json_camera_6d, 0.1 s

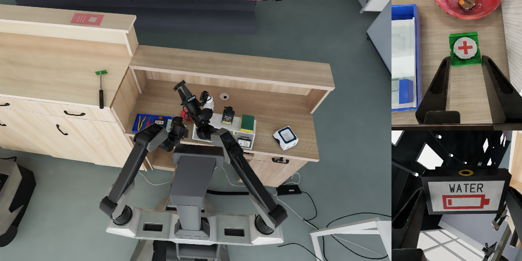R -70 -202 973, -50 -86 -12, -29 3 96, 76. L -77 -13 1240, 20 -39 90, 98 14 -16, 30. Camera 1104, -1 -51 -86
{"right": {"position": [-0.070, -0.202, 0.973], "rotation": [0.818, -0.513, 0.258, -0.286, 0.027, 0.958], "gripper": 0.076}, "left": {"position": [-0.077, -0.013, 1.240], "rotation": [0.060, -0.911, -0.408, 0.978, 0.136, -0.161], "gripper": 0.030}}

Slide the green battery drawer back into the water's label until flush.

{"right": {"position": [-0.070, -0.203, 0.973], "rotation": [0.819, -0.513, 0.258, -0.286, 0.026, 0.958], "gripper": 0.035}, "left": {"position": [-0.090, -0.044, 1.198], "rotation": [0.011, -0.931, -0.364, 0.944, 0.130, -0.304], "gripper": 0.000}}
